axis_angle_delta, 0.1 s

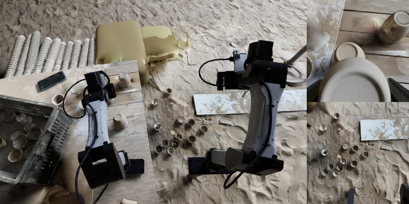R 274 -253 307, 47 0 -88, 0 -100 0, 98. L 332 302 168, 62 18 -76, 26 -96 -1, 69. Camera -115 50 892, 47 1 -88, -1 -100 -2

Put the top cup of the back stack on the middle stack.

right position: 0.0 0.0 0.0
left position: -3.9 -2.7 -0.4; rotation: 0.00 -0.04 -1.00 2.9; gripper: 6.7
